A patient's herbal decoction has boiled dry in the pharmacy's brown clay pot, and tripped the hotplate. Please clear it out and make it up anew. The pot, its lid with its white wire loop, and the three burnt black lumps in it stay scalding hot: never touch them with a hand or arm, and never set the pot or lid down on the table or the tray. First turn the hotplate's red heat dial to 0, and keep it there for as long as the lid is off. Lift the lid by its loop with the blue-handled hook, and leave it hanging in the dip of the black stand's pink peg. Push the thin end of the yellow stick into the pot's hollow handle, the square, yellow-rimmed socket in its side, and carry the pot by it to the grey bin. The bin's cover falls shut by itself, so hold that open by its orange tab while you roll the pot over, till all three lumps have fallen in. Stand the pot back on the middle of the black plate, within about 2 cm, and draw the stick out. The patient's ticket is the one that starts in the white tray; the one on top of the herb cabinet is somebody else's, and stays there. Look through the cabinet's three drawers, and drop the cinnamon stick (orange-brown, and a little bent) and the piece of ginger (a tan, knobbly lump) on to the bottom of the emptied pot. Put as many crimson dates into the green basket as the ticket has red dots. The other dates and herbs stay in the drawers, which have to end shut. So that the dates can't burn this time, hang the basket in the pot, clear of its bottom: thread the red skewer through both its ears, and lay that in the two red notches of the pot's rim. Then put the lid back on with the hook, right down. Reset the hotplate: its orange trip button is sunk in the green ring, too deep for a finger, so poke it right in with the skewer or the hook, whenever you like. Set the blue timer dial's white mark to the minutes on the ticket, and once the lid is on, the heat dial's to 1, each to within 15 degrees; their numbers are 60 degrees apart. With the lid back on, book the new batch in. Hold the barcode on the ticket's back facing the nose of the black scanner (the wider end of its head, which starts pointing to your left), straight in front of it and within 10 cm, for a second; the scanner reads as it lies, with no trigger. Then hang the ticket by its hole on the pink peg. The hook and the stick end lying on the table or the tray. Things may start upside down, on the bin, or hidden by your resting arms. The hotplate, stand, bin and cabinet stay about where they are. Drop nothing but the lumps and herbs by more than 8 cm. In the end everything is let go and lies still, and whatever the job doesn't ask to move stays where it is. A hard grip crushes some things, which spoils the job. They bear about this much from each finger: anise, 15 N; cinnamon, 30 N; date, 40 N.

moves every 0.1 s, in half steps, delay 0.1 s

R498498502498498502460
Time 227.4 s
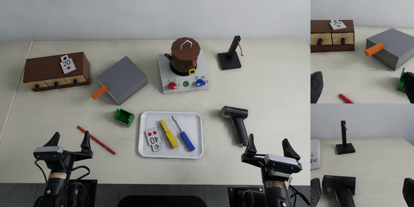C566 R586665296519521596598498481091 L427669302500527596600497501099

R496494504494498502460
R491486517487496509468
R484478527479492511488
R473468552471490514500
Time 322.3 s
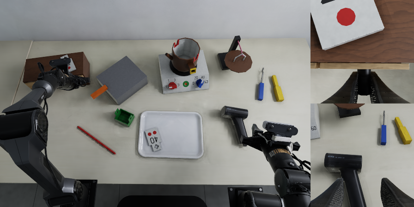C566 R585670306512562578599500485045 L409698367493588546599501513015

L509502421
L510502407494500498500
L512504403494500498500
L512502403
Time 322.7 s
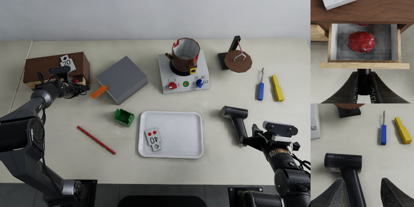C566 R585670306512562578599500485045 L410698356493588546599501513015

L511502413
L509502421
L506502441
L503502456
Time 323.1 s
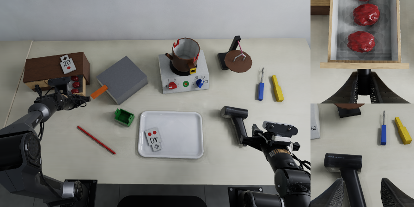C566 R585670306512562578599500485045 L412698345493588546599501513015

L502500470
L501500478
L501500482
L501502484
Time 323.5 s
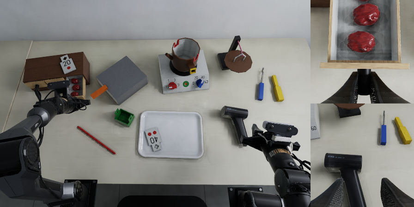C566 R585670306512562578599500485045 L412698343493588546599501513015

L501500484
L501500484
L499500486
L499500490
L500500494
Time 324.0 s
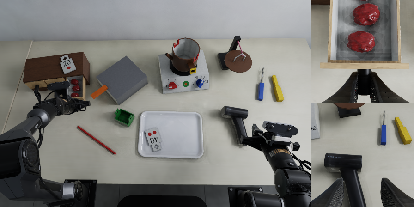C566 R585670306512562578599500485045 L412698342493589545599501513015

hold
hold
hold
hold
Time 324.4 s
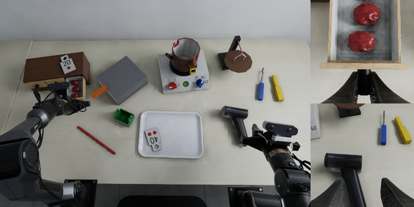C566 R585670306512562578599500485045 L412698341493589545599501513015

L498494498500500500521
L500488496500500500521
L504470494500502500513
L508456494
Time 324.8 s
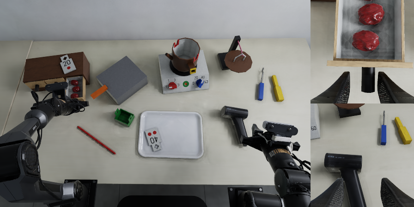C566 R585670306512562578599500485045 L411695340493589544599500515036

L507434510492504499505
L506418528486506497505
L501422544474506498500
L497438550466504496500
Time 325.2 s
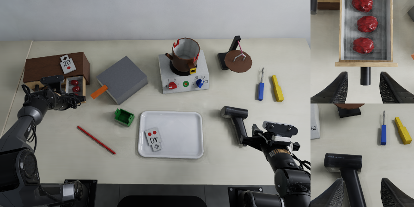C566 R585670306512562578599500485045 L411682345496593537599500512040

L495486548460504497500
L497526542458504497500
L500544530466502498500
L503542522476502500500
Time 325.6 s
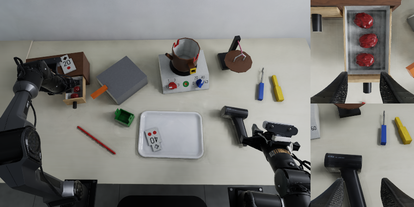C566 R585670306512562578599500485045 L408684351498598518599500512040

L507526514486502501500
L509514511494502500500
L511508509
L513506509
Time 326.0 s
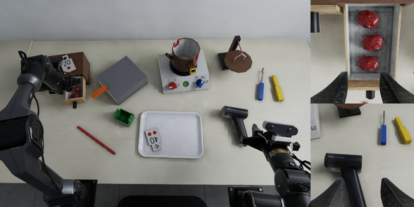C566 R585670306512562578599500485045 L408686351497599514599501512040

L512506507
L512506507
L510506505
L506504504
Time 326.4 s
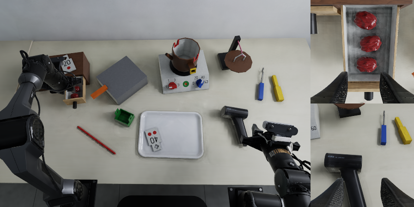C566 R585670306512562578599500485045 L409686352498599514599501511040

L502502502
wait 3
L500506500500502500500
L502512502500506500500
L502528502500510502500
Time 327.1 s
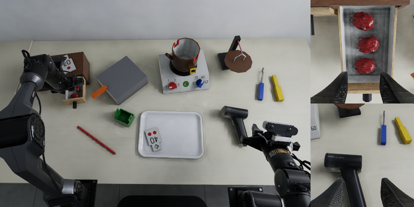C566 R585670306512562578599500485045 L409687352498599514599501511040

L502542502500514502500
L502550502500514502500
L502552502500510502500
L502546502500506500500
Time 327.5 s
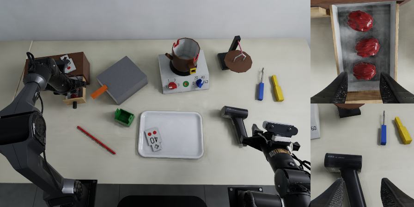C566 R585670306512562578599500485045 L410693353498599513600502506040

L500540502
L500528500
L500520500
L500514498502502500495
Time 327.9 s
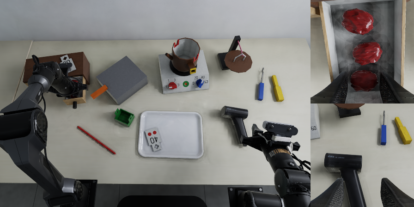C566 R585670306512562578599500485045 L410698353497599513600502505039

L500510498502502500495
L500508498500502500492
L500506498500502500492
L500504498500502500492
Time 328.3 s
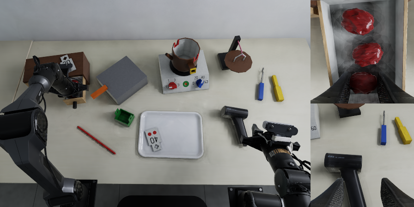C566 R585670306512562578599500485045 L410698353497599513600502505031

L500504498500502500492
L500504498500502500495
L500502498500502500495
L500502498500500500506
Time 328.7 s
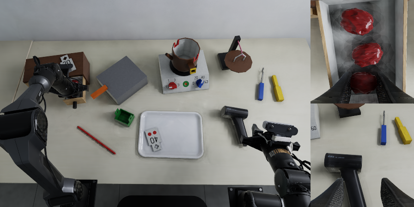C566 R585670306512562578599500485045 L410699353497599514600502504031

hold
hold
hold
hold
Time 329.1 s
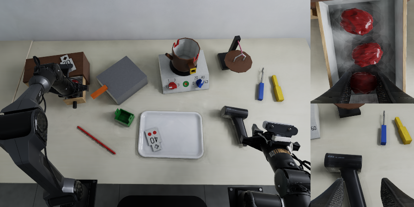C566 R585670306512562578599500485045 L410699353497599514600502504031

hold
L500494498
L500484496
L500460496
L502436496
L524414500502490498500
L547400509506478496500
L591414508507456490500
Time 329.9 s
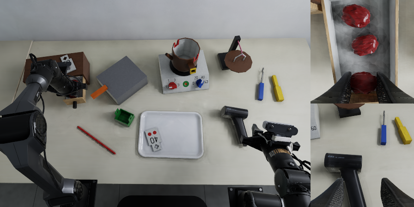C566 R585670306512562578599500485045 L412690352498599512600501508031

L625430506507440486500
L644452493503428484500
L649464483501424484500
L644484465497422484500
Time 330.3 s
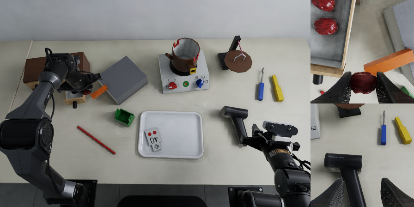C566 R585670306512562578599500485045 L434684351500599512591495541031

L637500449493422486500
L622520430487426489500
L613532423486428493500
L592530426488436497500
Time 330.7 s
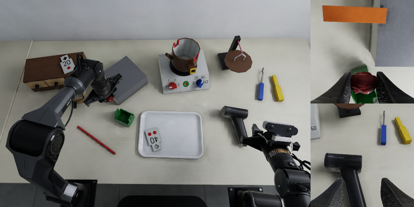C566 R585670306512562578599500485045 L456689338500600503564498576031

L574526437492444499500
L549514457496460498500
L534506474498472498500
L521496491500484498500
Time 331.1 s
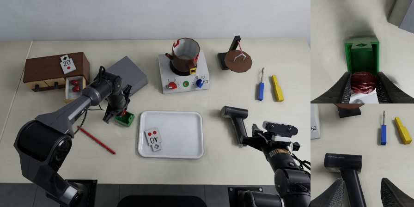C566 R585670306512562578599500485045 L464694330499600499547502588031

L514492499502492498500
L508490503
L506490504
L506490504
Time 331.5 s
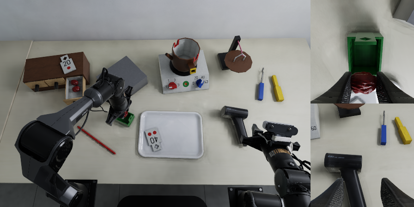C566 R585670306512562578599500485045 L464694330499600498545502589031

L506490504
L506490504
L506490504
L504492506
L504492506
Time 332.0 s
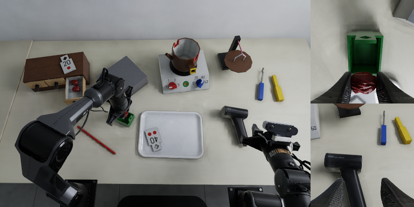C566 R585670306512562578599500485045 L465693330499600499544501590031

L502496504
hold
hold
hold
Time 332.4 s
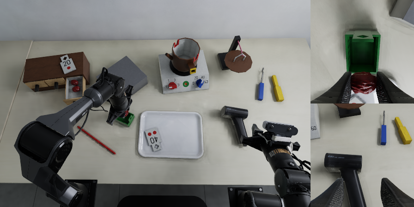C566 R585670306512562578599500485045 L465693331500600500544500590031

L500504500
L502510500502498502500
L502524500
L502538498502498504500
L498548496
L496554494
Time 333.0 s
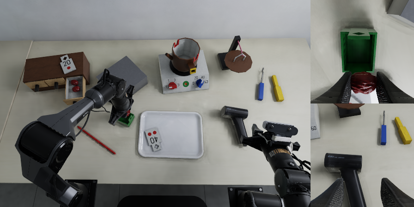C566 R585670306512562578599500485045 L467696331501600502543498590031

L492550493496502506500
L492546493496502506500
L492536493
L492530493
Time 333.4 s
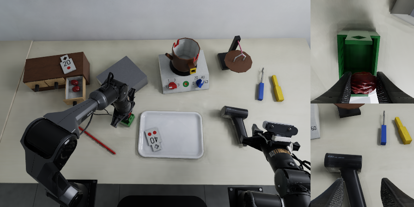C566 R585670306512562578599500485045 L467700331500600503543498590031

L492524493496502504514
L490520493496502504509
L489518491
L489518491496502504500
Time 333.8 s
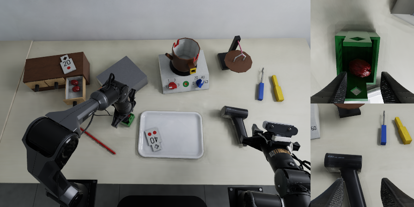C566 R585670306512562578599500485045 L467701331500600503543497590041

L489516491496502504500
L492516493
L492512493
L494508496
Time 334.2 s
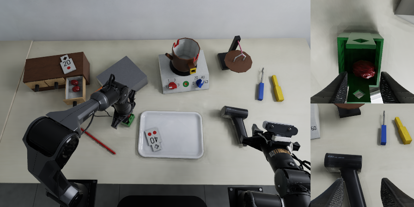C566 R585670306512562578599500485045 L466703330499600502543499590041

L496504498
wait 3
L500492500
L500482500
L498456502
L497430508
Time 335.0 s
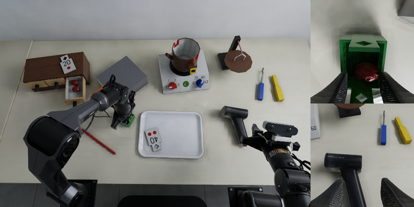C566 R585670306512562578599500485045 L466703330498600501543500590041

L463424542508512498500
L427432575514522495500
L390450595520530497500
L372460600522534499500
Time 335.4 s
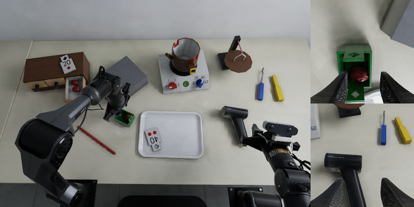C566 R585670306512562578599500485045 L454693341500600506553495585041

L364464593524536502500
L359466589526536506500
L357468577525534508500
L356470567523532513500
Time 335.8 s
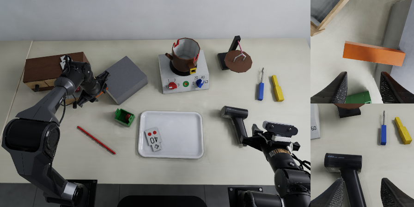C566 R585670306512562578599500485045 L433690352499599516566488574041

L371474550521528513500
L388476539517524513500
L422480529513518509500
L445482521510512507500
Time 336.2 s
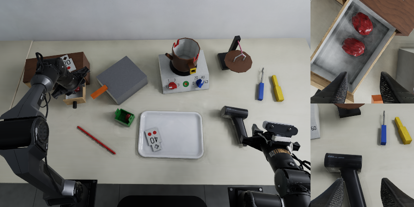C566 R585670306512562578599500485045 L413687357495597524577488563041

L471486516508506503500
L487488513506502502500
L495488512
L497488512
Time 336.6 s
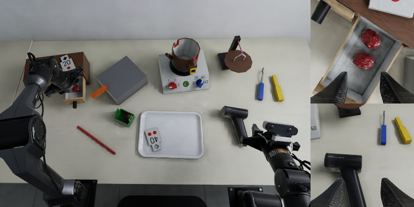C566 R585670306512562578599500485045 L411687358495597525578488561041

L497488512
L497490510
L497492508
L498494506
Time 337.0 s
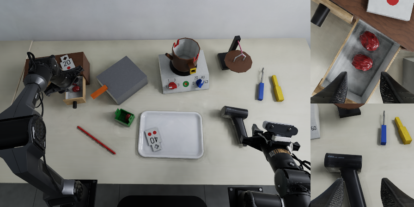C566 R585670306512562578599500485045 L410686359495596526578488561041

L500496504
hold
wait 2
L500506502502502498500
L500512502
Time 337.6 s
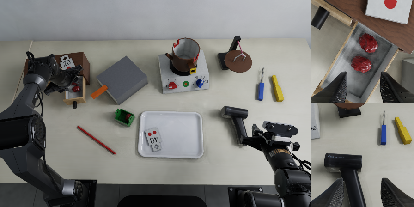C566 R585670306512562578599500485045 L410686360495596528578487561041

L498528504500506500500
L500544504498508500500
L500554500498506500500
L500554498
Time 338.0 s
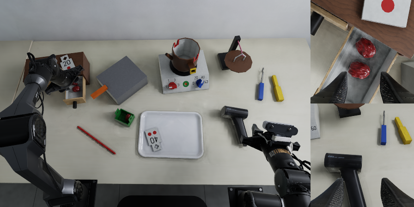C566 R585670306512562578599500485045 L410690361496595529580486558041

L500546498
L500540498
L502530496
L502524494
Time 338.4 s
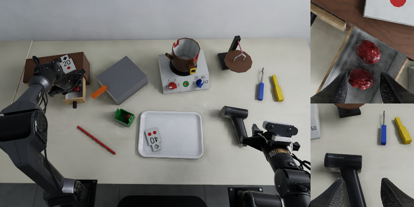C566 R585670306512562578599500485045 L410696362496595530581485557041

L501516492498502500495
L501512492496502500495
L501510492496500500492
L501508492496500500492
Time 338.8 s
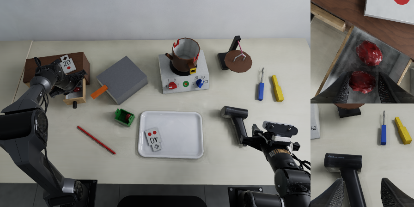C566 R585670306512562578599500485045 L410697362496595530581486557034

L501506492498500500492
L501506492498500500492
L501506492498500500495
L502506494498500500495
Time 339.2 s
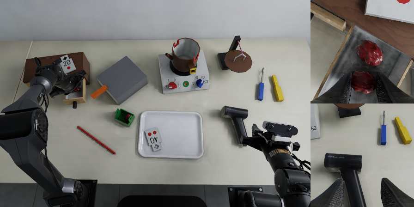C566 R585670306512562578599500485045 L410697362496595530581486557031

L502504494498500500506
L502504494
L502504494
L502504494
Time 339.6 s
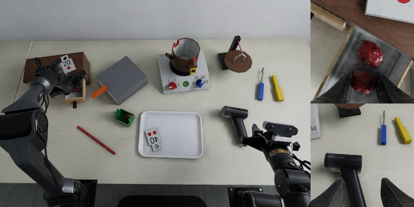C566 R585670306512562578599500485045 L410697362496595530581485557031

L502504494
L502504496
L502504496
L502504496
L502494496
L500484494
L502458494
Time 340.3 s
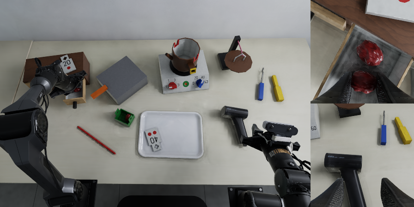C566 R585670306512562578599500485045 L410697361496596529581486557031

L502432494
L520416497498522504500
L536404504501542510500
L556420502501568514500
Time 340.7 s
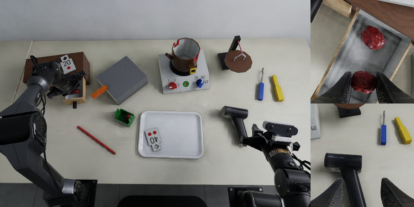C566 R585670306512562578599500485045 L414689357498597523587490548031

L570440498499582516500
L574456493499590518500
L574460493499594518500
L572460492499594516500
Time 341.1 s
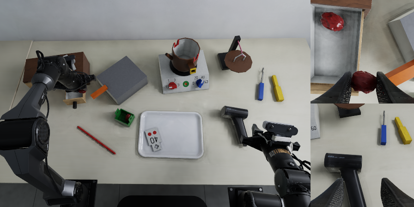C566 R585670306512562578599500485045 L424686353501598518600498508031

L571462488499594514500
L569468486501594514500
L569472484503594512500
L567480482501596512500
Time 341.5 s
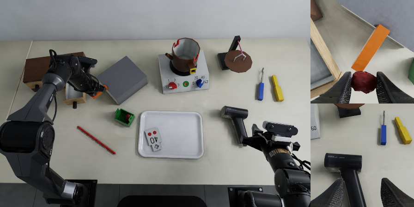C566 R585670306512562578599500485045 L436684349503599512590503457031

L565492476499596512500
L562502470499594510500
L562508468499594510500
L560510468499594508500
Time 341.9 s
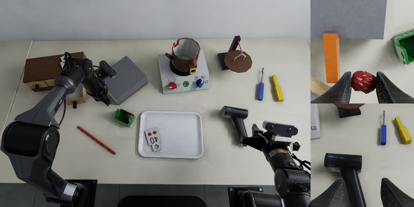C566 R585670306512562578599500485045 L446686342503600506557504418031

L560512468498596506500
L556514468498594504500
L552516467498592504500
L544514473500580502500
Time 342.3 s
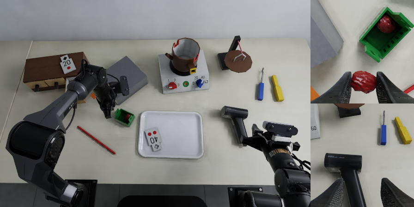C566 R585670306512562578599500485045 L454691333501600499508499400031

L539510480502570502500
L530504492504550500500
L524498498506534498500
L516494507508520498500
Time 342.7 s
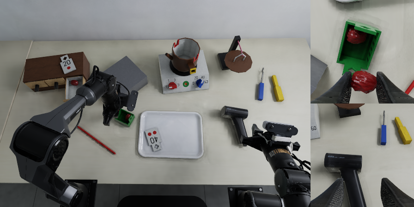C566 R585670306512562578599500485045 L458694328499600496476495403031

L511492513508510498500
L509490515508506498500
L509488515508504498500
L509488515508504498500
